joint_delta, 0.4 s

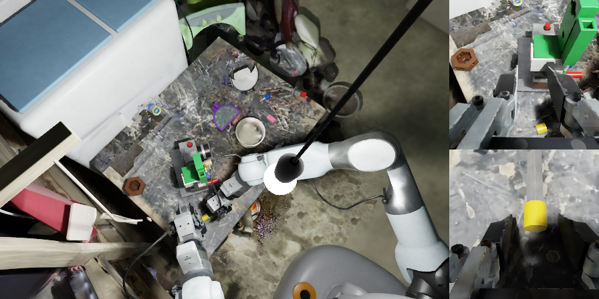R joints -125 -60 66 81 95 -4 -31, 597 -38 18, 23 65 -72, 94 -34 -1, 43. L joints 103 61 -78 -93 -132 23 -5, 643 -16 265, 60 -51 -62, -65 -76 0, 27. Camera 483 17 1099, 17 -28 -94, -85 -53 0

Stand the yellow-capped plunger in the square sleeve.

R493495502495502502503496 L500500500500500500500501
